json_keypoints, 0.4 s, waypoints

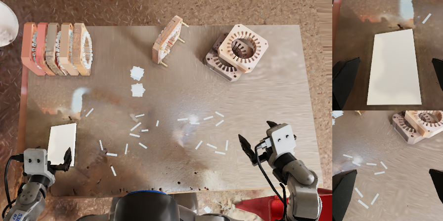R 232 -267 174, 73 33 -60, 41 -91 -1, 82. L 193 279 72, 77 -4 -64, -4 -100 1, 82. Camera 146 -3 860, 20 -5 -98, -1 -100 5
{"right": {"points": [144.4, -306.3, 245.3, 211.5, -220.2, 174.1, 252.9, -313.2, 173.4]}, "left": {"points": [100.5, 283.7, 148.9, 190.5, 228.3, 72.7, 194.6, 330.0, 71.6]}}

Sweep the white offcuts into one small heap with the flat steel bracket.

{"right": {"points": [139.8, -344.7, 279.8, 218.0, -267.9, 209.1, 246.7, -365.6, 208.1]}, "left": {"points": [118.0, 282.0, 107.8, 207.6, 226.8, 30.9, 211.5, 328.5, 29.8]}}
